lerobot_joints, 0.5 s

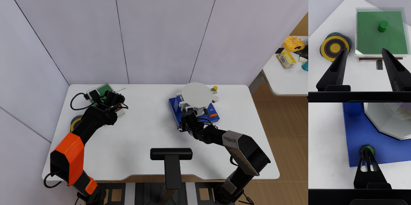R joints 37 99 -53 3 -20 21, 342 -145 64, 65 10 -75, 15 -99 0, 0. L joints -27 92 -89 48 46 -47, 352 295 222, 64 46 -61, 59 -81 1, 60. Camera -81 49 943, 53 -2 -85, -1 -100 2
{"right_j1.pos": 36.6, "right_j2.pos": 99.2, "right_j3.pos": -53.0, "right_j4.pos": 2.6, "right_j5.pos": -19.5, "right_j6.pos": 20.6, "right_grip.pos": 0, "left_j1.pos": -27.0, "left_j2.pos": 92.5, "left_j3.pos": -89.2, "left_j4.pos": 47.9, "left_j5.pos": 46.2, "left_j6.pos": -47.2, "left_grip.pos": 64}

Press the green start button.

{"right_j1.pos": 36.5, "right_j2.pos": 99.7, "right_j3.pos": -54.3, "right_j4.pos": 5.0, "right_j5.pos": -19.3, "right_j6.pos": 20.3, "right_grip.pos": 0, "left_j1.pos": -27.0, "left_j2.pos": 92.5, "left_j3.pos": -89.2, "left_j4.pos": 47.9, "left_j5.pos": 46.2, "left_j6.pos": -47.2, "left_grip.pos": 64}
